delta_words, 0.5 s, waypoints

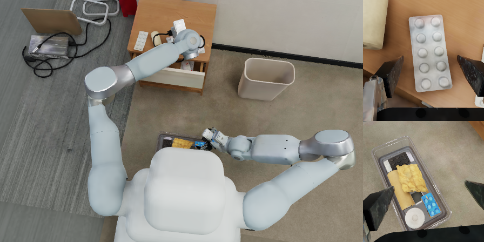R 109 1313 329, -50 80 34, 52 -5 86, 94. L -18 1091 725, -17 85 51, 94 -1 33, 71. Camera 1549, 1 95 31, 100 -1 0

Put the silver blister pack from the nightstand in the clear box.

R right 0 tipaway 0 close 1 L left 2 down 7 away 2 tipaway 0 close 26
